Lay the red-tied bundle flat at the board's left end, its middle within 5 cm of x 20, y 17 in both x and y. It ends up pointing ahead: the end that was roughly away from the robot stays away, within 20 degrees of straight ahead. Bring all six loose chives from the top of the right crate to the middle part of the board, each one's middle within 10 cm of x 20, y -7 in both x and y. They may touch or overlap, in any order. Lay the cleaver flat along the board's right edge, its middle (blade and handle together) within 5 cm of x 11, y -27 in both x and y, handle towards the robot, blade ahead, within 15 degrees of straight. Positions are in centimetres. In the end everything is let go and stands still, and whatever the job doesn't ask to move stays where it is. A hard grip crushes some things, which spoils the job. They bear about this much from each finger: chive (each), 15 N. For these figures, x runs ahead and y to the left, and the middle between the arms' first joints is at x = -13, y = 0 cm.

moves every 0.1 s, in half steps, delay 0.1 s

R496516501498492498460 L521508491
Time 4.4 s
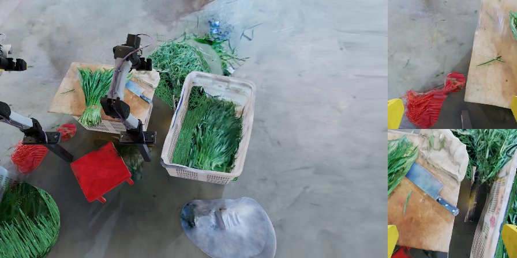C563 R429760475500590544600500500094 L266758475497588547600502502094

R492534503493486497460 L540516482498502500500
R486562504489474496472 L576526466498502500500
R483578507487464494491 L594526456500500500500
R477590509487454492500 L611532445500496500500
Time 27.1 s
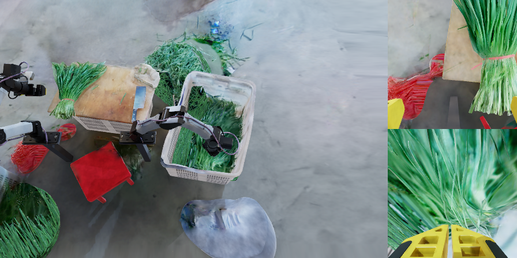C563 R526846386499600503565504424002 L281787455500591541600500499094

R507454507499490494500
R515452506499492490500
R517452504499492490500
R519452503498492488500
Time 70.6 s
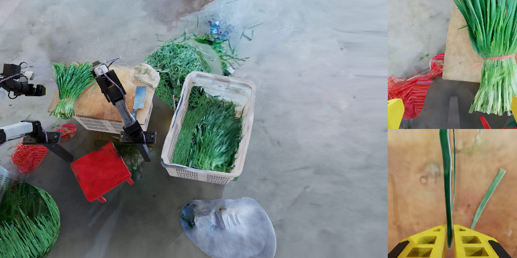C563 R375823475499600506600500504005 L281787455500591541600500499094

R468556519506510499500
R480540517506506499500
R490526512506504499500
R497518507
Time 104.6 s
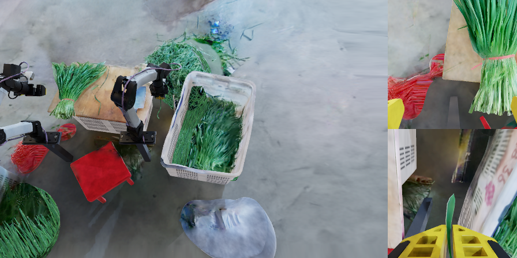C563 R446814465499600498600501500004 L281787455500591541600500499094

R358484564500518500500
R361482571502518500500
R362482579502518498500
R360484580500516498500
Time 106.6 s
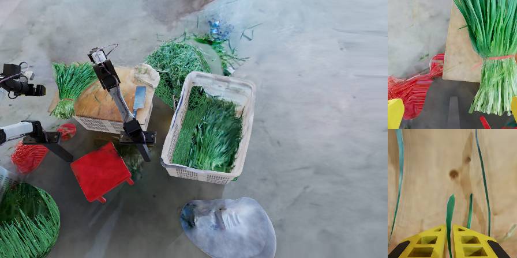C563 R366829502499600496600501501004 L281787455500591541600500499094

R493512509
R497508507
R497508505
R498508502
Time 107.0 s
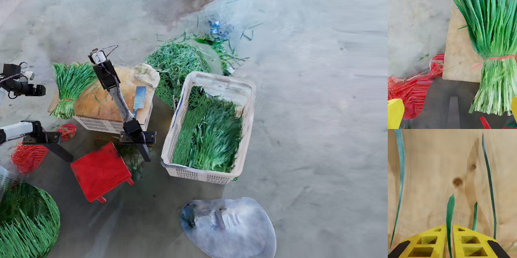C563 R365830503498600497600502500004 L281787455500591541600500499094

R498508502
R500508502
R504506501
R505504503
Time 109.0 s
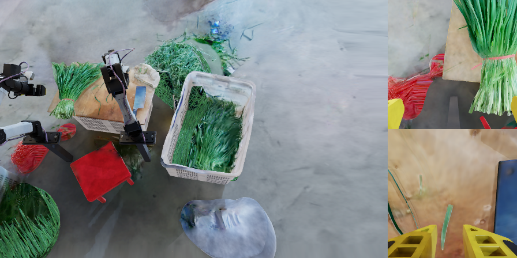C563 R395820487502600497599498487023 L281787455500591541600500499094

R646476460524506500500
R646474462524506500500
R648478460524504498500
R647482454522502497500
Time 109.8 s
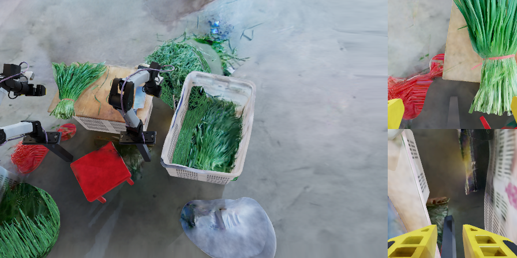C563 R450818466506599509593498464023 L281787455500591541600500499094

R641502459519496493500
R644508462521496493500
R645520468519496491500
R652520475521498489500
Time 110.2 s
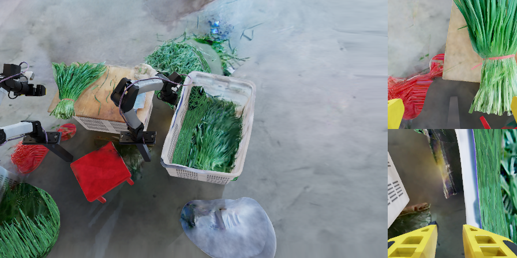C563 R470821456508599512590498457023 L281787455500591541600500499094

R660518486524498482500
R666518489523500478500
R668524489523502476500
R668530489521504477500
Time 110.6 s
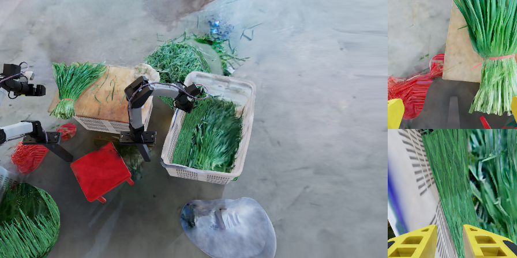C563 R494829448512598516587497451023 L281787455500591541600500499094

R670532487521506477500
R672532486520508475500
R672530484520508475500
R669532483520510475500
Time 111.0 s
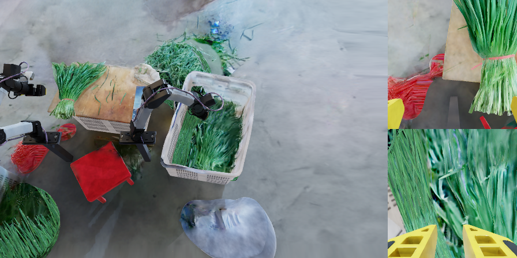C563 R521840442521596519582494443023 L281787455500591541600500499094

R662536486519508477500
R654542487517506479500
R639556493514502484500
R627566497512498488500
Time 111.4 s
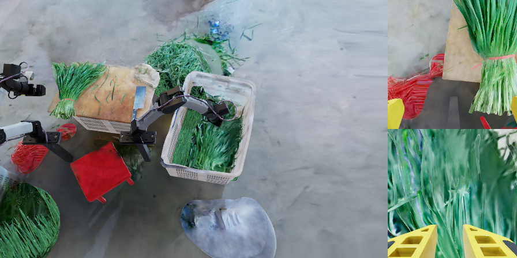C563 R542850438529593521577491437023 L281787455500591541600500499094

R602576509509496491500
R580584518507496495500
R552570523508494497500
R538556523508496497500
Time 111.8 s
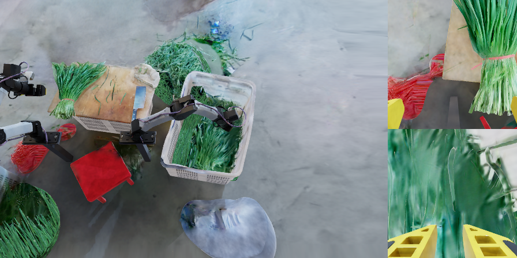C563 R559868438532592522576489436023 L281787455500591541600500499094

R523524517508496499500
R518498515508496497500
R514482514507496495500
R512480514507496495500
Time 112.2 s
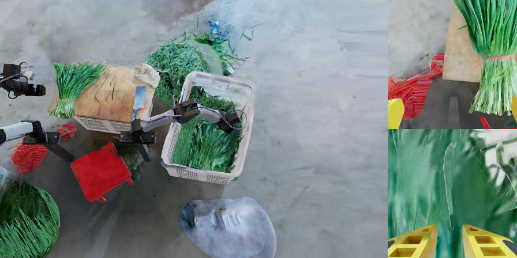C563 R560873439531592522576489436023 L281787455500591541600500499094

R512480514507496495500
R512480514507496495500
R512482512507496495500
R512482510505496495500
R511484506503498495500
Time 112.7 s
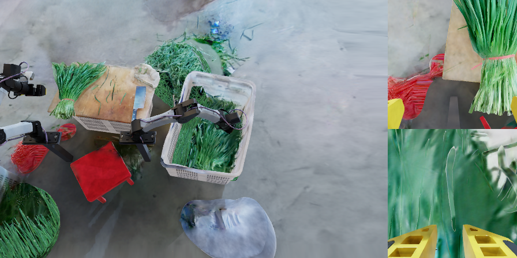C563 R560873440531592525577491437023 L281787455500591541600500499094

R511486504
R509488503
R506492501
R504492499
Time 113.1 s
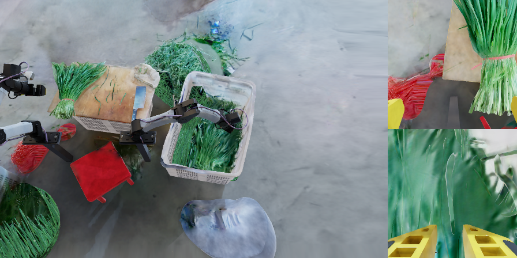C563 R561871440532591526577491437023 L281787455500591541600500499094

R502494500
R502496500
R502496500
R502496500
R502496500
R502496500
R502496500
R502496500
R502496500
R502496500
R502496500
R502496500
R505506505
R510516513500502500500
R513528516
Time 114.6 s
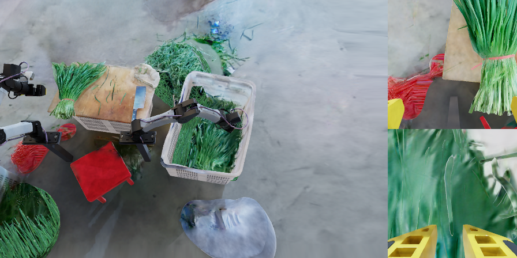C563 R562870441533591526577490437023 L281787455500591541600500499094

R502548514
R480574503498504512500
R465594493497506519500
R464594489495506519500
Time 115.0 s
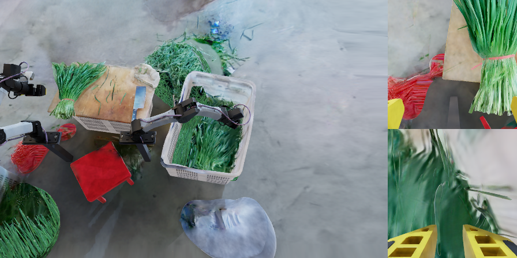C563 R568867445539588528577486438023 L281787455500591541600500499094

R470578490496506517500
R474566492496506515500
R474562492498506512500
R475564494496504513500
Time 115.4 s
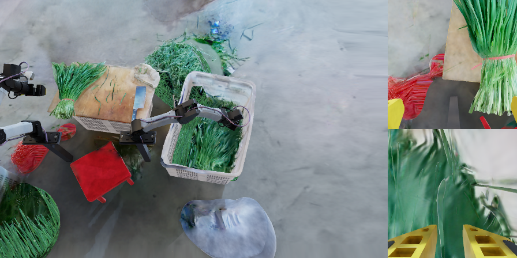C563 R568870445538589527577486437023 L281787455500591541600500499094

R473570492496504515500
R473574492496504513500
R469580493496504515500
R466576491496504515500
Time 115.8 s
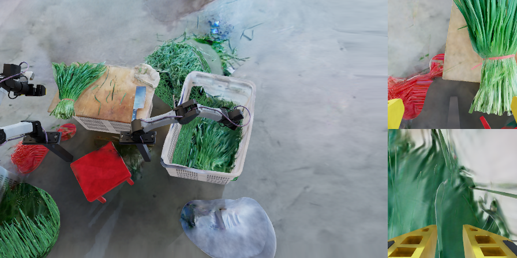C563 R568871445538588527577486437023 L281787455500591541600500499094

R468572491496504515500
R470564490496504513500
R472560490498504512500
R472558490498504512500
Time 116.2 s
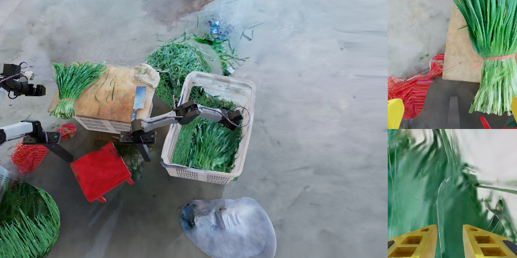C563 R568873445537589527577487438023 L281787455500591541600500499094

R472560490498504512500
R474554492498504510500
R481536493497504509500
R493512497
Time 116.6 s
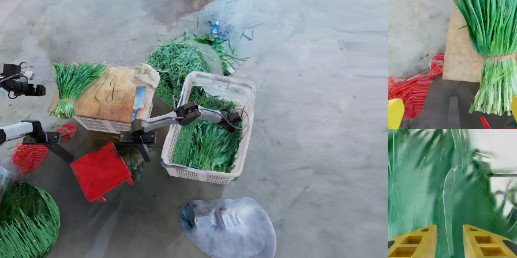C563 R565879444534590526577490437023 L281787455500591541600500499094

hold
hold
R498502498
hold
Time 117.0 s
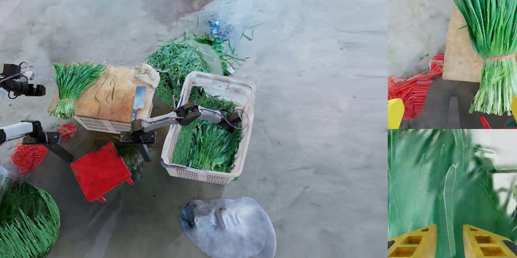C563 R565879444533591525576490436023 L281787455500591541600500499094

hold
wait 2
R498504500
R500508500
R500508500
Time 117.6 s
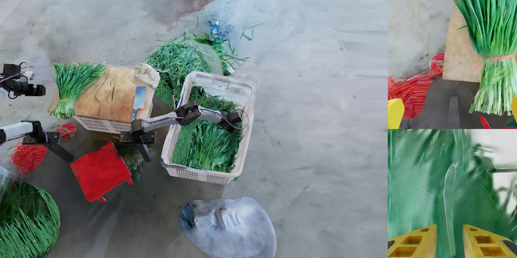C563 R565879444533591525576490436023 L281787455500591541600500499094

R500506500
R500506500
R500506500
R500506500
R500506500
R500506500
R500506500
R500506500
R500506500
R500506502
R500506502
R500506500500500500483
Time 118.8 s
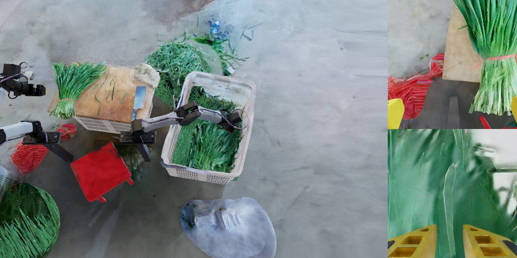C563 R565880444533591525576490436023 L281787455500591541600500499094

R500506500500500500483
R494506503500498502492
R490506501
R490506501
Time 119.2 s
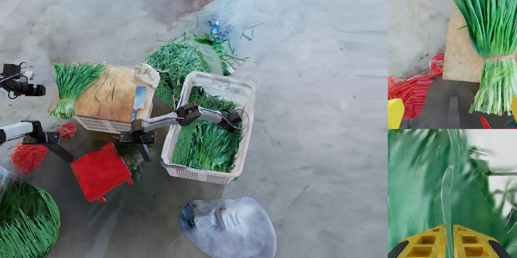C563 R566880444535591525576488436006 L281787455500591541600500499094

R490506501
R490506501
R490506501
R490506501
R490504501
R492504501
R492504501
R494504501
R494504501
R494504501
R494504501
R494494499
R491484495
R487476492
R484466490
R484468490
R492470489499502504508
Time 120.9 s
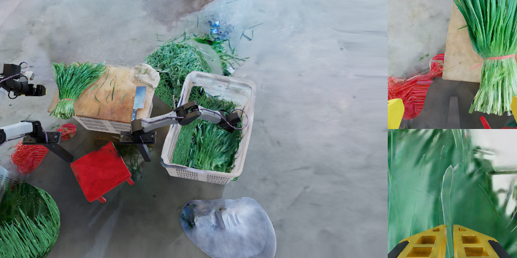C563 R564879444535590526577489437006 L281787455500591541600500499094

R500470488
R502468488
R500468488
R502468488
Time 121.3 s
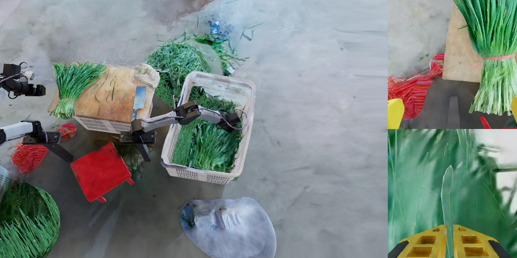C563 R563879444534590527577489437006 L281787455500591541600500499094

R502470488
R511470490
R518472495499502494500
R522474499501502492500
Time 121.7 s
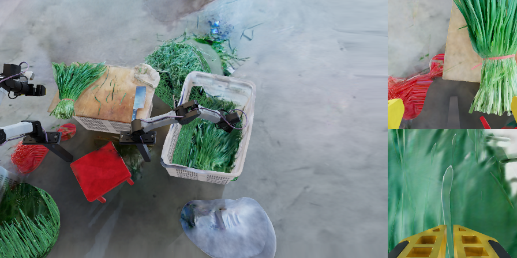C563 R560879444529592526578493437006 L281787455500591541600500499094

R526474500500502490500
R528474500500502488500
R528476500500502488500
R522480501500502490500
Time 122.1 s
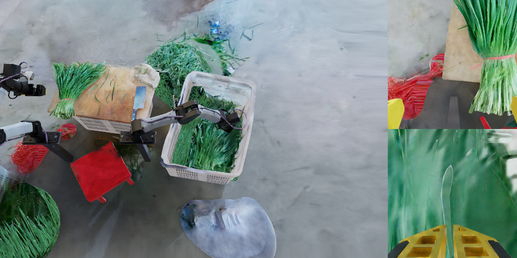C563 R560878443529593524577493437006 L281787455500591541600500499094

R521484503503500491500
R517488504503500493500
R513494504503500495500
R510494502
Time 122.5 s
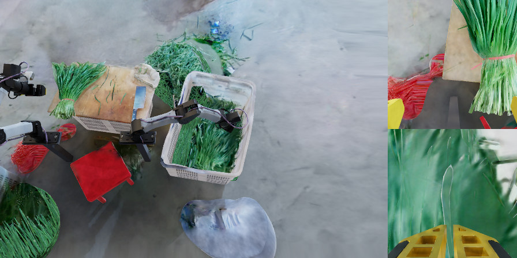C563 R562877443531592524577491437006 L281787455500591541600500499094

R509496503
R505498503
hold
R499502504
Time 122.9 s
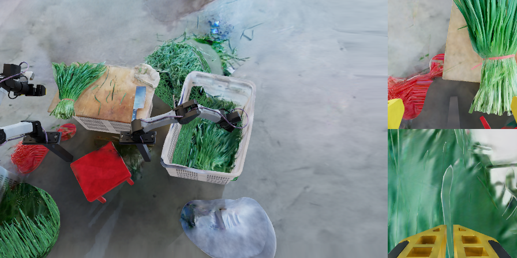C563 R563876443533591525577490437006 L281787455500591541600500499094

R498502502
R496502503
R494506501
R494506501
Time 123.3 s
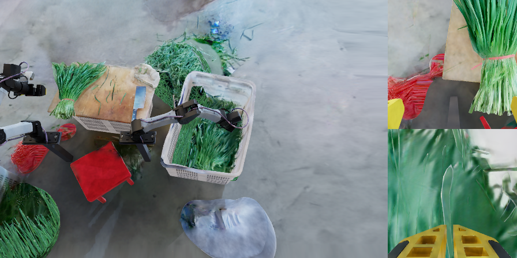C563 R564875444533591525577490437006 L281787455500591541600500499094

R494506501
R494506499
R485492496
R479478495
R456448501500492502500
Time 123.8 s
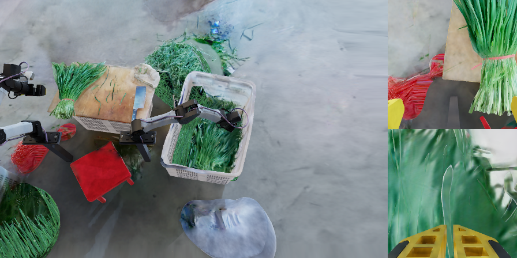C563 R561876443531592525577491437005 L281787455500591541600500499094

R447416510504486497500
R433384522505478495500
R428368533509472491500
R417370539509470491500
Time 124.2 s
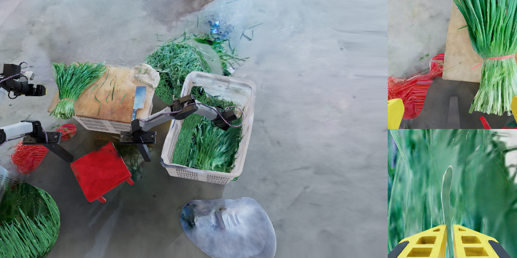C563 R550862443528592528580494440005 L281787455500591541600500499094

R402380547507470495500
R389392553506470497500
R380398552504472501500
R372400548503476504500
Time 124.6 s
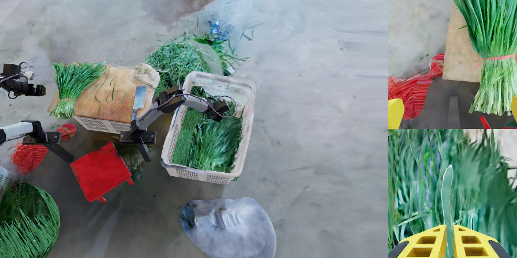C563 R537843448527590535586493449005 L281787455500591541600500499094

R369400544503478506500
R359412543503478506500
R351426545501478508500
R337452545501478510500
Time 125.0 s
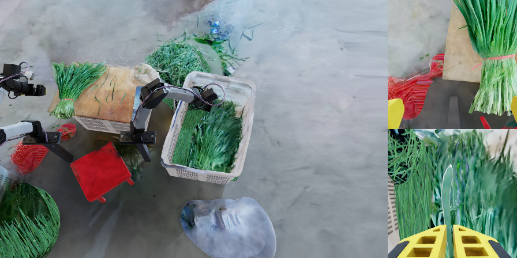C563 R516822457525588541591492460005 L281787455500591541600500499094

R331470546502478512500
R326488542502480512500
R328496542500480512500
R329502536500484510500
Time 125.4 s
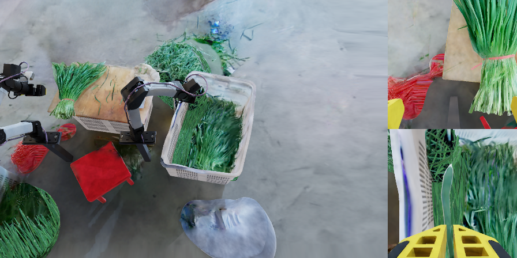C563 R489815465518587546596495473005 L281787455500591541600500499094

R333506531499486508500
R336510523499492506500
R343512517499496504500
R348514515498498502500
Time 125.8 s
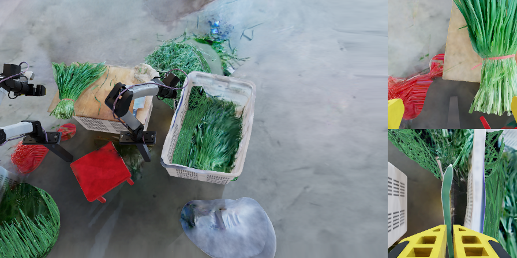C563 R460814472509586550599499485005 L281787455500591541600500499094

R352516514498502500500
R356518511496504501500
R358518511496508501500
R364518510498510498500
